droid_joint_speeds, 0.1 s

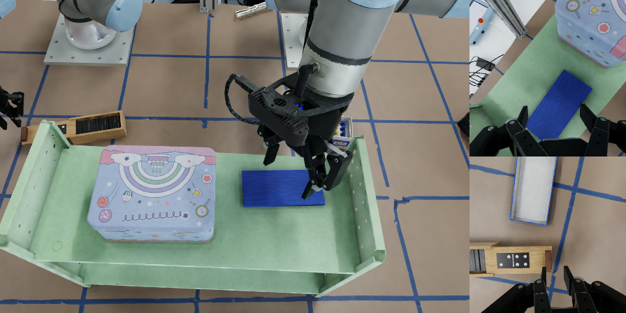R joints 57 -93 131 -129 -90 -46, 398 -470 89, 0 1 -100, 21 -98 0, 30. L joints -96 -104 -83 -65 85 45, 655 144 324, 31 -13 -94, -77 -62 -16, 80. Camera 889 38 807, -49 5 -87, 1 100 5

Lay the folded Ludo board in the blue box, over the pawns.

[0.00, 0.00, 0.00, 0.00, 0.00, 0.00, 0.66, -0.10, -0.42, 0.75, -0.84, 0.26, 0.87, 0.08]
